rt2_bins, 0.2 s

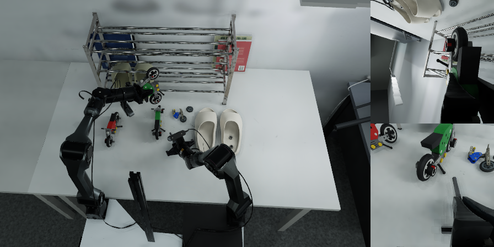R 325 -17 30, 70 40 -59, 50 -86 0, 8. L 436 96 288, 47 -81 -35, 80 56 -22, 23. Camera -349 -123 1351, 51 4 -86, 6 -100 -1

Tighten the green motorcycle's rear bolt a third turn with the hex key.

0 128 128 128 127 128 129 255 128 128 128 128 128 128 255
